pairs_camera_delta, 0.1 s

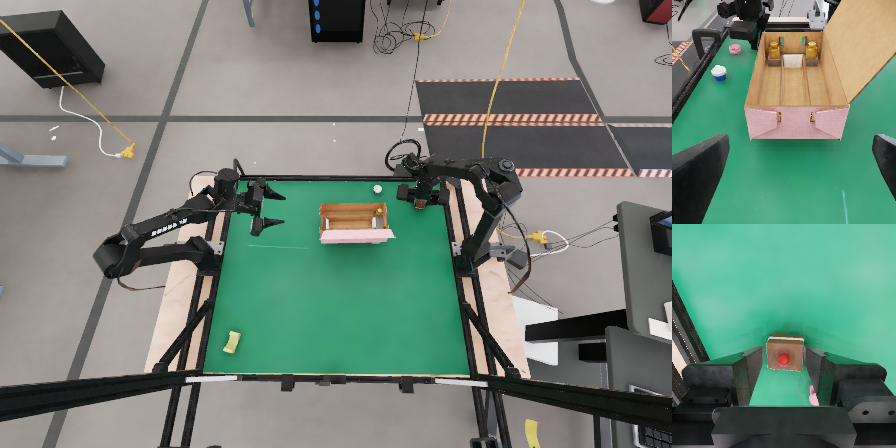R 331 -77 1141, 14 43 89, -96 -14 22, 41. L -177 -46 947, 93 14 35, 2 91 -41, 79. Camera 1027, -1 -41 -91

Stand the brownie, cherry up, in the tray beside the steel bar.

R: position x=+0 y=+0 z=+0 grip=-5 | L: grip=+1
